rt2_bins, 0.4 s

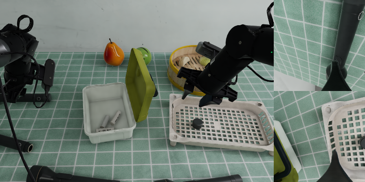R 441 -133 111, 29 23 -93, -27 -91 -32, 43. L 521 361 74, 30 41 -86, -94 -4 -34, 39. Camera 12 30 522, 74 -3 -67, -2 -100 2

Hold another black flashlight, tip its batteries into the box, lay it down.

0 128 128 128 128 128 128 142 138 141 98 128 128 128 155
